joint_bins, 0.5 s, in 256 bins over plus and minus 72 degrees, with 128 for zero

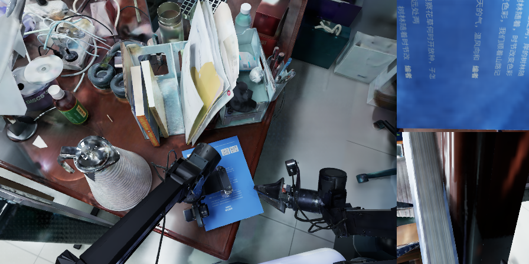R joints -11 93 12 33 -62 46, 253 -188 12, 45 82 -35, -21 -29 -93, 65. L joints -47 121 94 -60 1 39, 279 -2 23, -2 -5 -100, -100 -7 2, 60. Camera 151 8 779, 38 -8 -92, -22 -97 0

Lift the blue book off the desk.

128 128 127 130 128 129 185 123 134 137 126 127 117 173
